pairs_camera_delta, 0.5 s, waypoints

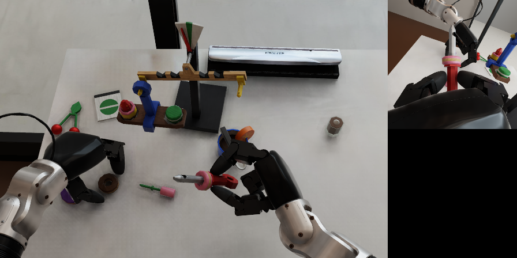R 33 77 661, -95 9 29, -3 -98 20, 14, tips -12 67 124, -12 90 121, -48 37 56. L -144 92 757, 47 64 61, 50 -76 42, 44, tips 25 59 123, 28 111 129, 51 42 48. Camera 708, -4 -50 -87

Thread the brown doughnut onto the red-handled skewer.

R: rotation rx=+0.0 ry=+0.0 rz=+0.1 grip=-14 thumb thumb_x=+0 thumb_y=+0 thumb_z=+0 index index_x=+0 index_y=+0 index_z=+0 | L: position x=+1 y=+0 z=+0 rotation rx=+0.0 ry=+0.1 rz=+0.0 grip=-7 thumb thumb_x=+0 thumb_y=+1 thumb_z=+0 middle middle_x=+0 middle_y=+0 middle_z=+0
